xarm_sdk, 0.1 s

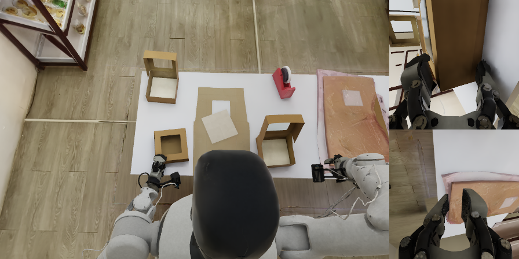R 262 -502 220, 24 2 -97, 97 8 25, 19. L 320 220 45, 89 -24 -39, -41 -5 -91, 65. Camera 56 58 1252, 33 0 -94, 0 -100 0
right.set_servo_cartesian([261.6, -501.8, 220.0, 165.8, 0.0, 94.7])
right.set_gripper_position(136)
left.set_servo_cartesian([319.8, 219.9, 45.0, -112.9, -8.0, -101.7])
left.set_gripper_position(461)

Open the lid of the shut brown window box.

right.set_servo_cartesian([261.3, -501.9, 219.7, 165.9, 0.0, 94.8])
right.set_gripper_position(139)
left.set_servo_cartesian([319.8, 219.9, 46.8, -112.9, -8.0, -101.7])
left.set_gripper_position(416)
